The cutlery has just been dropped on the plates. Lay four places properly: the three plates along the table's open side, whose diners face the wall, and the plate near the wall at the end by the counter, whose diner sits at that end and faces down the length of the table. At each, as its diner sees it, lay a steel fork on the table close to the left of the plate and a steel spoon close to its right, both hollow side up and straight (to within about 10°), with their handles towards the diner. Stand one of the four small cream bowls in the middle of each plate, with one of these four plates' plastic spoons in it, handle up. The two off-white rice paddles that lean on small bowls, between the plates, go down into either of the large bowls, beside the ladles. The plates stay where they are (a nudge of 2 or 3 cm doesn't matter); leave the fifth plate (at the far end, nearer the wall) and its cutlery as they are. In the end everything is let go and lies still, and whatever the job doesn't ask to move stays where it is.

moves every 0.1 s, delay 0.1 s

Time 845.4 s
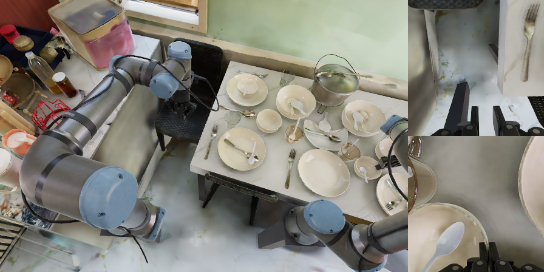C561 R700754348477597499597523503005 L475709387496599486595500469019

R500478500
R500468500
R500453500
R499445500
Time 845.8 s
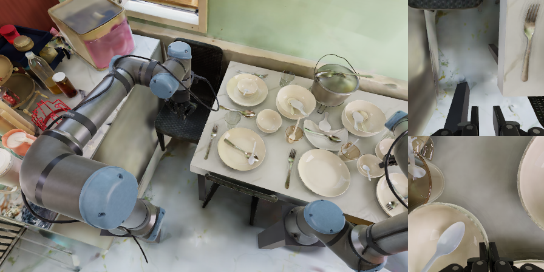C561 R699744348477597499597523503005 L475709387496599486595500469019

R489449500
R478461499
R456480497
R442491495
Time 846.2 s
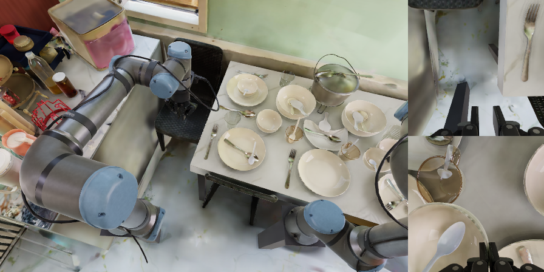C561 R693729348477597499597523503005 L475709387496599486595500469019

R426499494
R422499495
R423500495
R428501495
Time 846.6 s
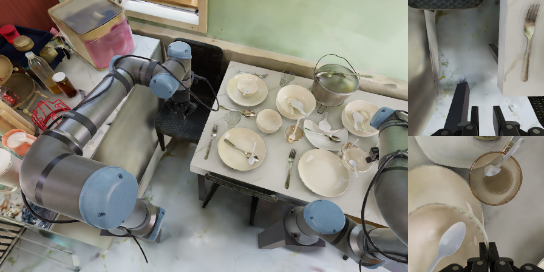C561 R665729346477597499597523503005 L475709387496599486595500469019

R446509496
R460517497
R482519499
R491515499
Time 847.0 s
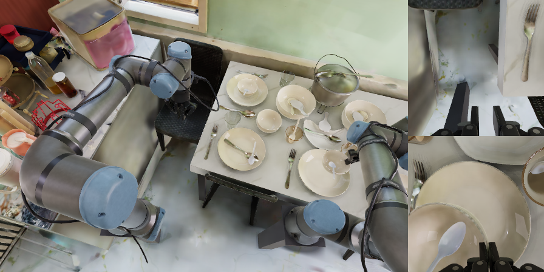C561 R649733345477597499597523503005 L475709387496599486595500469019

R499507500
R499504500
hold
hold
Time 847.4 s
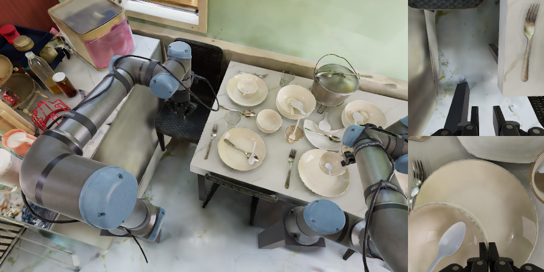C561 R649735345477597499597523503005 L475709387496599486595500469019

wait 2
R500505500
R500510500
R500525499
R500535499
R500538499
